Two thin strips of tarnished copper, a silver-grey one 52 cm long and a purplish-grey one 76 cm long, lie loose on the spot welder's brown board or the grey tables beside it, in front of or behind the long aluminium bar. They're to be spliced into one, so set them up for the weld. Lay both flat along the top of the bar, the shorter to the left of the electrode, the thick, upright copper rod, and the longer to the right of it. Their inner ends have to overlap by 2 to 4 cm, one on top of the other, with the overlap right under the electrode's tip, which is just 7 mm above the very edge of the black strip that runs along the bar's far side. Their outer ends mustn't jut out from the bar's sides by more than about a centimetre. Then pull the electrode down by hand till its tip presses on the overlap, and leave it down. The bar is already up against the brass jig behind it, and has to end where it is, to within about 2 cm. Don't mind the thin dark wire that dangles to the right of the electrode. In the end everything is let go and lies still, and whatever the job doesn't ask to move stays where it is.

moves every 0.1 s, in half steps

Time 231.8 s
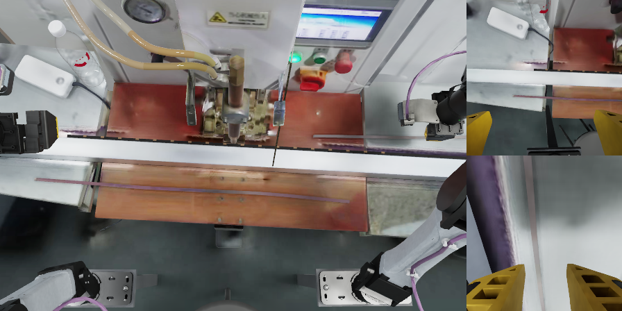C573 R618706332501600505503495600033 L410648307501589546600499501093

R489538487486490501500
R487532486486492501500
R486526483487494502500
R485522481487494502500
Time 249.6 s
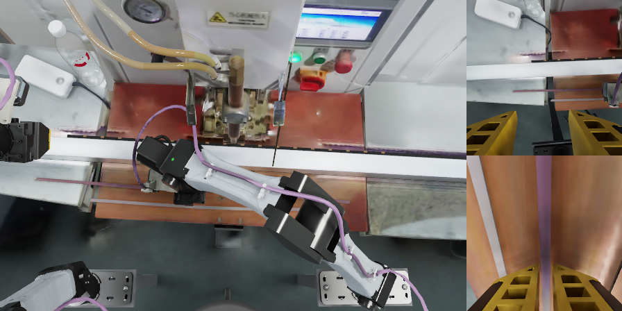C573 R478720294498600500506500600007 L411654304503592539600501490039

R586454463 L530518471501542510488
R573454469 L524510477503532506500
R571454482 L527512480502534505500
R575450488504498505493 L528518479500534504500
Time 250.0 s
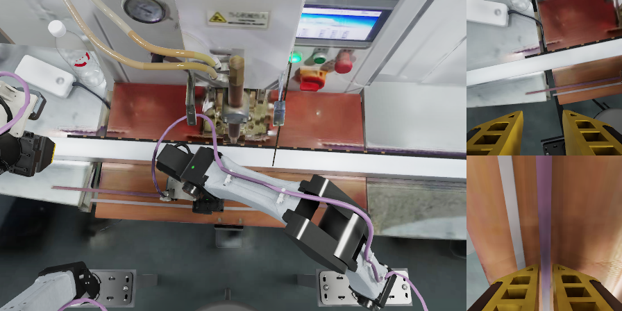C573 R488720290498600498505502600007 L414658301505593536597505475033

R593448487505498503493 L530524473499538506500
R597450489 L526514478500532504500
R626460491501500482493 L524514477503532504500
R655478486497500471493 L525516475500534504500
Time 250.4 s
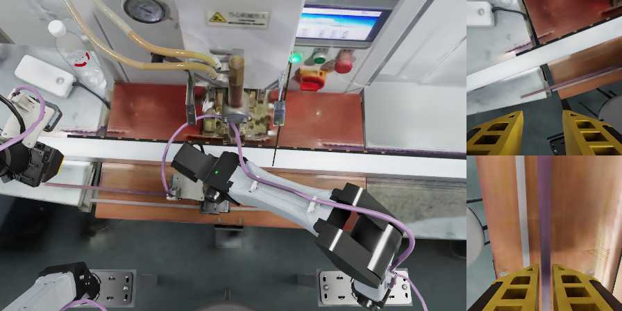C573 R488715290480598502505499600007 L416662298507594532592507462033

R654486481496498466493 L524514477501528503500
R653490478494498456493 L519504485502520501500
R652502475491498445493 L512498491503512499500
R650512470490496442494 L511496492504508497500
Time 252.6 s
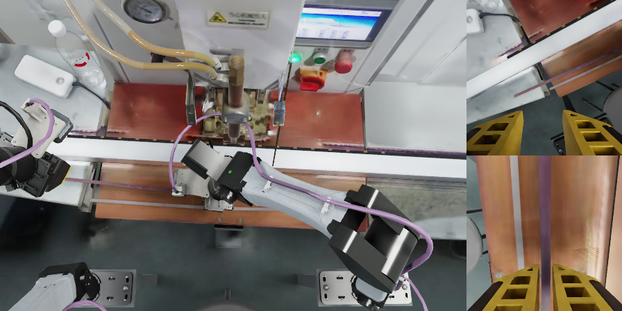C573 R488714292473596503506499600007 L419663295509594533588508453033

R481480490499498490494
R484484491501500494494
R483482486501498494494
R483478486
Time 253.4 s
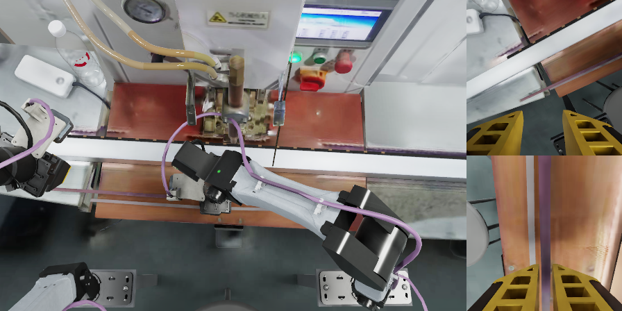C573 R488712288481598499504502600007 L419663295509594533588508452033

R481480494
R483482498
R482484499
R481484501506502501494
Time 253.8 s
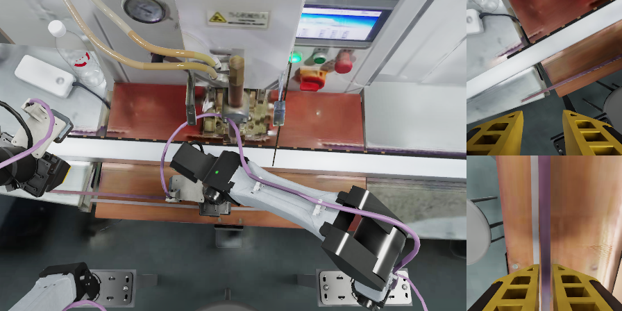C573 R488712288482598499504502600007 L419663295509594533588508452033

R478482502505502503494
R481484501
R490492501
hold
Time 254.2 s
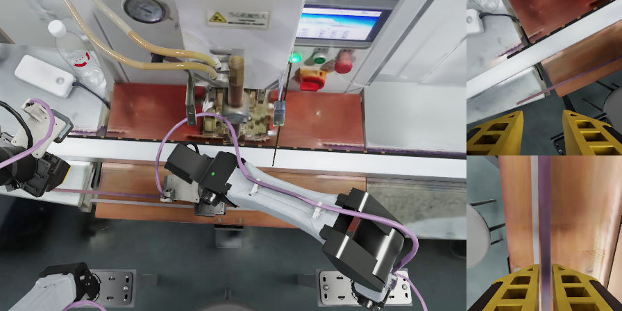C573 R486710288481598501505500600007 L419663295509594533588508452033

hold
hold
hold
R512496495500500496494 L507512490498512504500
R523494492499500493494 L515526481494524506500
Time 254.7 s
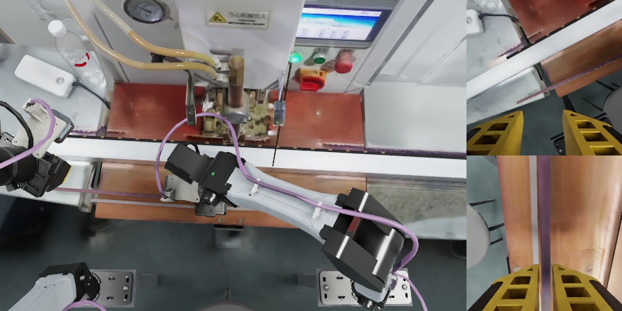C573 R486710288482598501505500600007 L420663295510594532587508451033

R548492487499500493494 L520538472493534510500
R569490483501500494494 L519544465492540511500
R592488482 L515536467496538512500
R598478487 L512530470498538512500
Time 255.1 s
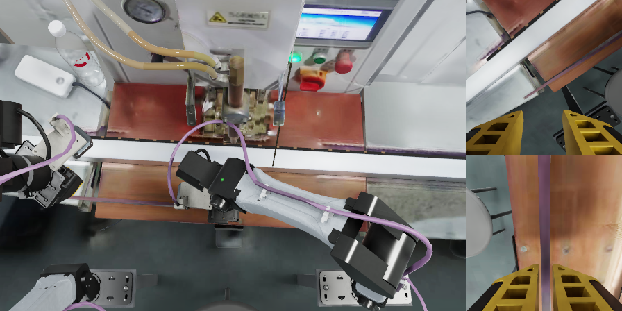C573 R496712284488599499506502600007 L423670291512596524577506437033

R587472499505498507494 L509526475499532511500
R587478504505496507494 L510526478499532511500
R588484502503494506494 L510528478498532512500
R582488499503494506494 L509526480501532512500
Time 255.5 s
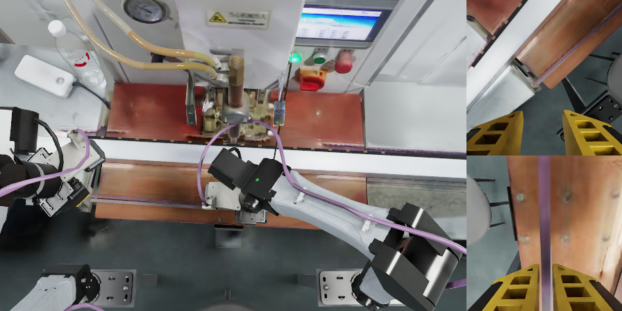C573 R510710283489599499507502600007 L426674287512598518567506426033

R582488499505494507494 L509528480501532512500
R585488498505494507494 L510530482501532512500
R582490499505492507494 L512528486501530512500
R582490499503492506494 L517532489499530511500
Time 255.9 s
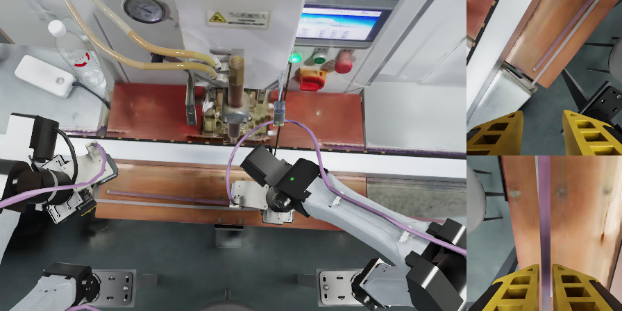C573 R524709284489599501509500600007 L429678284511598514555506417033

R586492497503492506494 L522534494500530509500
R581494494501490507494 L522536494500528509500
R585496494499490506494 L528540499499528511500
R587496495497488505494 L532544504499528511500
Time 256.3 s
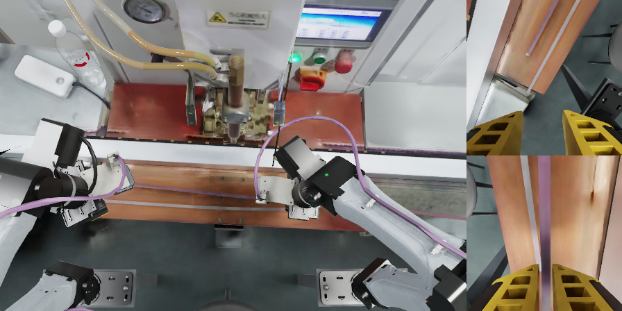C573 R537708287488599504510497599007 L435683282510599511542505409033

R582498492497488505494 L533546506497526510500
R581498489496488507494 L534548509497524510500
R580498491496486507494 L537550511497524510500
R574500490493486508494 L535548510497524510500
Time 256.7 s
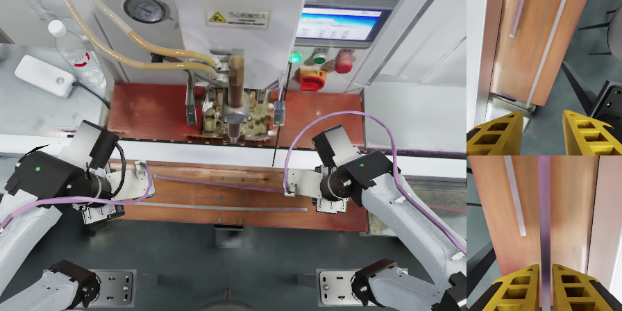C573 R551707290490599504512497599007 L442689283508600506527504404033

R574500490493484508494 L536548508497522510500
R573500487495484509494 L536548508497522510500
R568498487495484509494 L535546507497522510500
R567498486497484510494 L537548507497520510500
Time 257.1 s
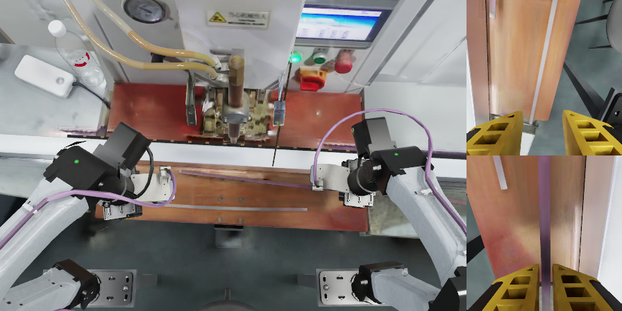C573 R566707293491600503512498599007 L449695284505600503514502401033

R567498486496482512493 L540548506498520508500
R563496489498484512493 L538546505498518508500
R563496489498484512493 L544548503499512506500
R564494491500484513493 L549548502499508506500
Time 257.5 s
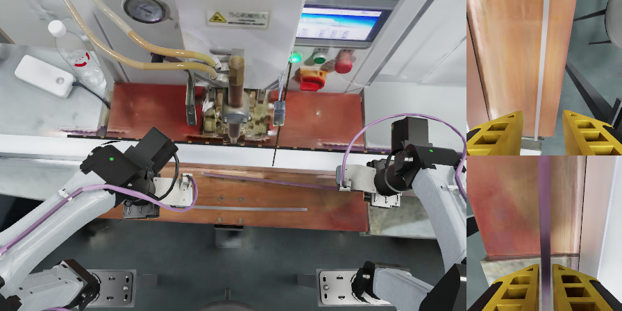C573 R579707292490600502511499599007 L457702284503600500504500400033

R559494491500484513493 L550544500502504505500
R562494490500484513493 L554544502503502504500
R558494490501484514493 L552538505504500502500
R552494492501486514493 L550534509
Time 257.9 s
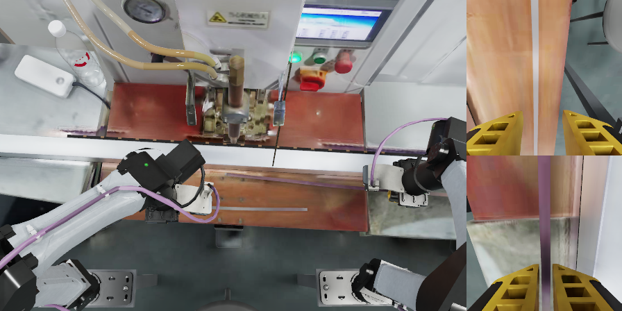C573 R593707292489599501511500599007 L466709282500600498499498400033

R530496491502486513493 L539522512504498500500
R505496491502486513493 L538516514504498500500
R490496490501488512493 L534514514
R484494491501492512493 L531516510504500502500
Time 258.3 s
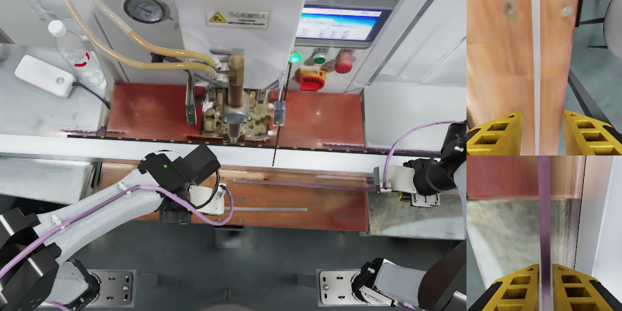C573 R597707292489599501506500600007 L472712283500600498499498400033

R484494491501494512493 L525516509
R484496491501496512493 L519512508
R484496491501496512493 L518510510
R486496492501498512493 L516510509504500502500
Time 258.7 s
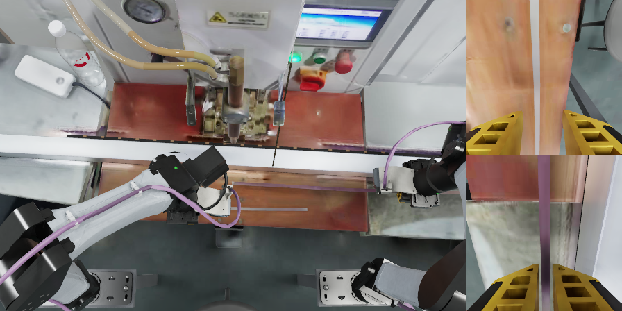C573 R596707292487599501505500600007 L475714282500600498499498400033

R489496494500500509493 L516510509
R493498496 L516512509
L511508508
L504506509
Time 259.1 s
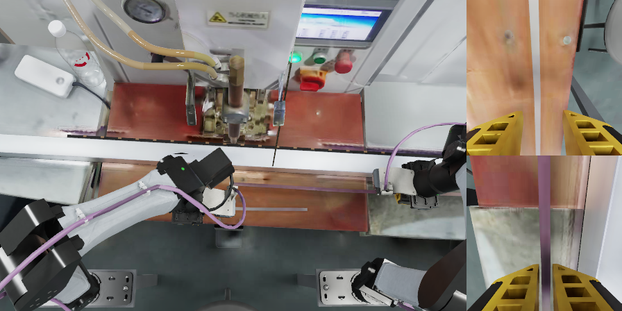C573 R595707291483599500504500600007 L477715282500600498498498400033

L500502509
L500502509
L500502509
L500502509
L499502506
L498502504
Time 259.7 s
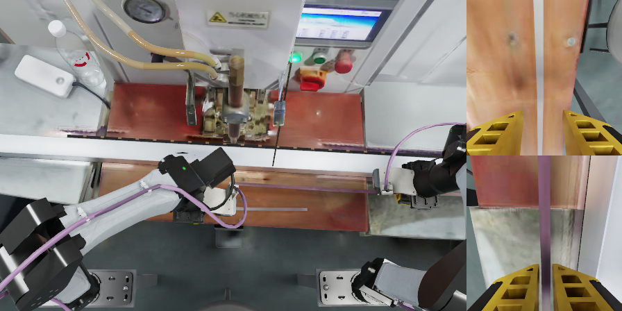C573 R595707291483599500504500600007 L477715283500600499498499400033

hold
hold
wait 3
L501508503500502500500
L500518504
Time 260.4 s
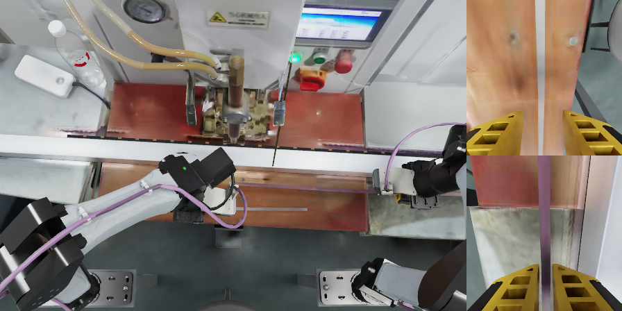C573 R595707291483599500504500600007 L477716284499600500498500400033

L500524504
L498524504
L496524500
L492524498499506502500
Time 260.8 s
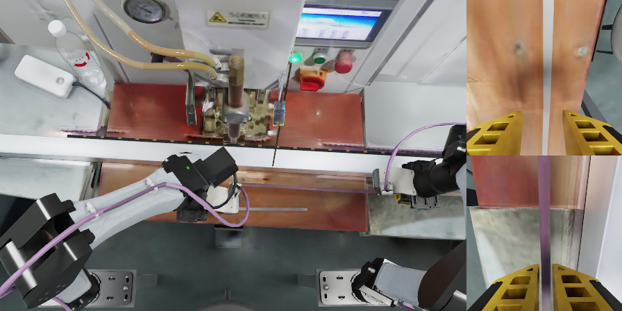C573 R595707291483599500504500600007 L479718285501600501498501400033

L488528496496506503500
L485530494496506503500
L483526493496506503500
L484520491496504503500
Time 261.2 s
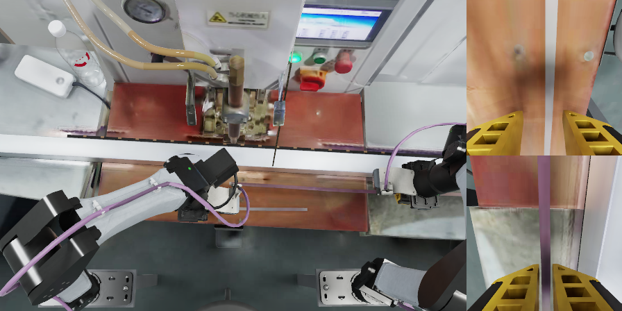C573 R595707291483599500504500600007 L479720285501600501498501400033

L484514491496504503500
L484512491495504504500
L482512490495504504500
L482512490495504504500
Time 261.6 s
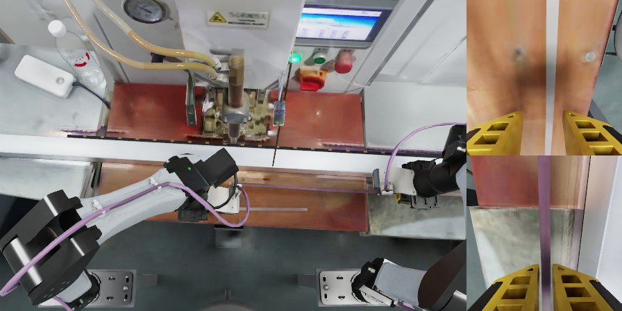C573 R595707291483599500504500600007 L479721285501600501498501400033

L484512491495504504500
L489508494
L491506495
L491506495
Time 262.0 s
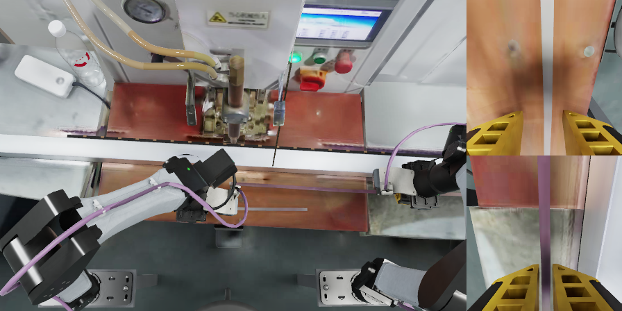C573 R595707291483599500504500600007 L479721285500600500496500400033

L491506495497500501467
L491506495497500501467
L491506495498500504488
L492506493498500504494
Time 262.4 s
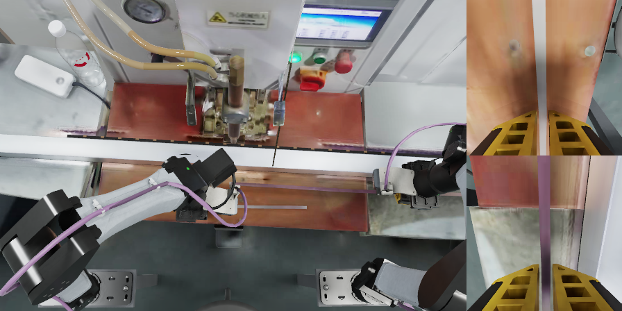C573 R595707291483599500504500600007 L478721285501600500496500400007

L492506493498500504494
L492506493498500504494
L492506493
L492506493
L492506493
L492506493
L492506493
L492506493
L492506493
L492506493
L477472497
L461440501
L430420503
L410402502
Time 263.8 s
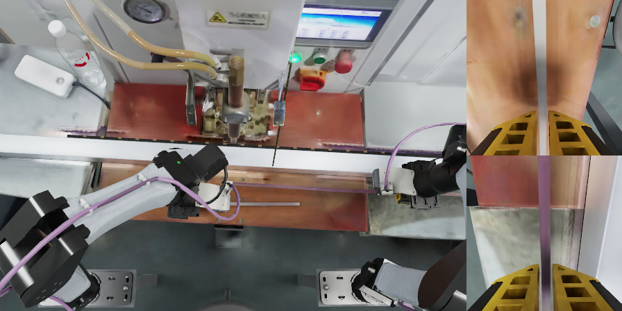C573 R595707291483599500504500600007 L472717287499600499498499400007

L402400499501504498494
L394412490499508502494
L390424486495510504494
L390428484494512503494
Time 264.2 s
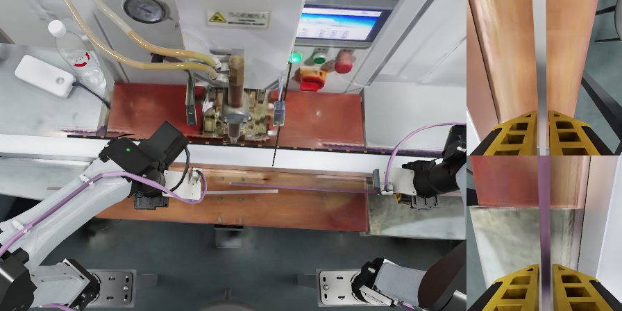C573 R595707291483599500504500600007 L457704290501600501500501400007

L406440506495512504494
L424452527496512503494
L451464532496512503494
L465468552500512500494
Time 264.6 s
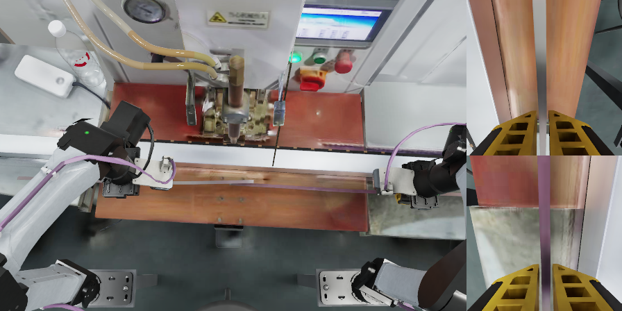C573 R595707291483599500504500600007 L445700295500600500499500400007

L471478562499512502494
L472482560499510502494
L472480564501510503494
L474480561501510503494
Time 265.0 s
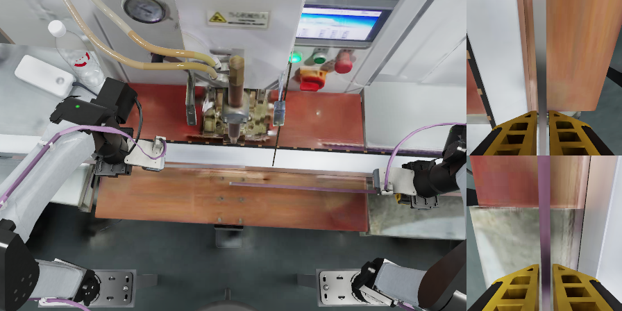C573 R595707291483599500504500600007 L440700306500600499497499400007

L475480559501508503494
L483482541501506503494
L488492526498506504494
L493500517498506504494
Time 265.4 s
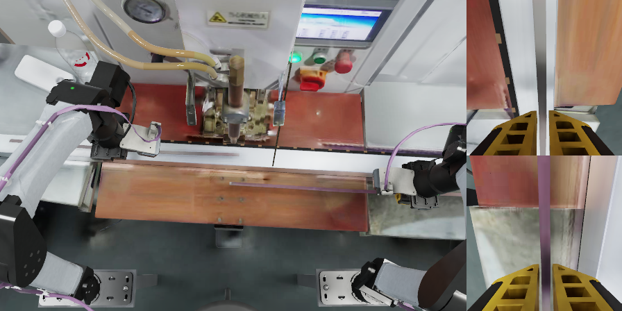C573 R595707291483599500504500600007 L437700313499600499495499400007

L495504518
L494502519
L497498523
L499496527508502502494
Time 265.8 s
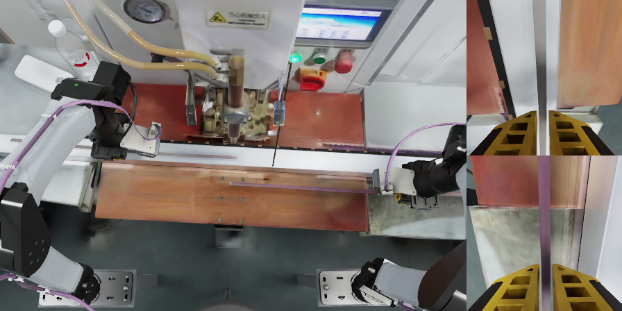C573 R595707291483599500504500600007 L436704313497600496494496400007

L501496528508502502494
L501496528508500502494
L501496528506500501494
L500494525506500501494
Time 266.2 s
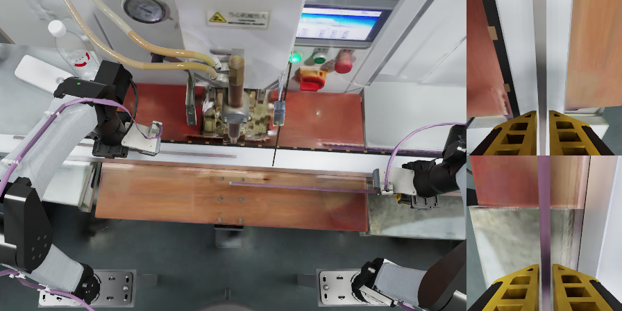C573 R595707291483599500504500600007 L436705315497600497493496400007

L500492521506500501494
L499488518506498501494
L499488518506498501494
L499488515506498501494
